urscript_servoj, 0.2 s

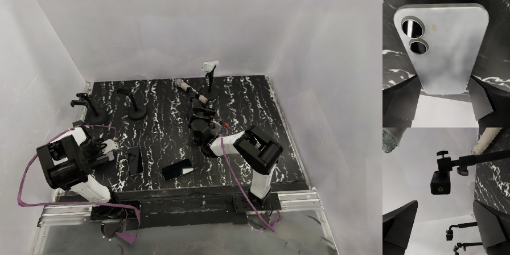R joints 44 104 44 51 52 106, 410 -58 176, 99 -13 -10, -7 17 -98, 90. L joints 24 95 51 -45 0 92, 235 447 13, 2 1 -100, -93 -36 -2, 71. Camera -173 -9 928, 53 -3 -85, -5 -100 0
servoj([0.7696, 1.8125, 0.7758, 0.8819, 0.8990, 1.8524]) # right
rq_move(1) # right
servoj([0.4125, 1.6661, 0.8965, -0.7911, -0.0043, 1.6108]) # left
rq_move(55) # left

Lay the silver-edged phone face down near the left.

servoj([0.6855, 1.8801, 0.8695, 0.9124, 0.7980, 1.7741]) # right
servoj([0.4155, 1.6641, 0.9119, -0.8074, -0.0041, 1.6072]) # left
rq_move(0) # left
